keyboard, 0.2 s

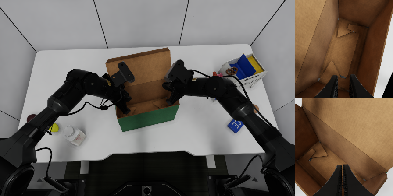R 70 625 340, -59 70 40, 57 0 82, 0. L -71 642 304, 43 88 21, 50 -4 -86, 12. Camera 880, 0 91 42, 100 0 0

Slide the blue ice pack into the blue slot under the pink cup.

R> a1 f12 s2 L> f12 s2 x1
